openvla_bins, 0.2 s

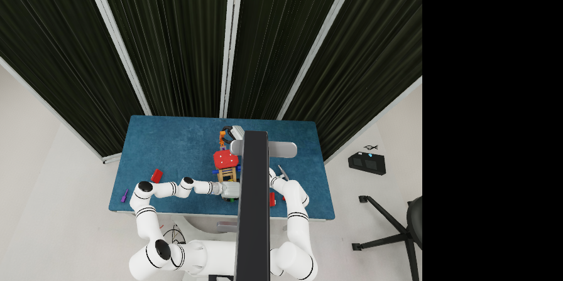R 57 -22 1206, -89 16 42, -16 -99 4, 15, tips -9 83 130, -8 122 137, -15 90 84, -33 89 79, -52 94 76. L 110 317 1211, 4 67 74, 99 -15 8, 19, tips -7 72 134, -5 115 141, 5 84 86, 23 85 82, 42 91 79. Camera 1268, 1 -48 -88

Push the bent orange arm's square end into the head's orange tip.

129 133 127 128 128 128 0 128 128 128 128 128 128 128 128 128 128 128 128 128 128 128 128 128 128 128 128 128 0 128 128 128 128 128 128 128 128 128 128 128 128 128 128 128
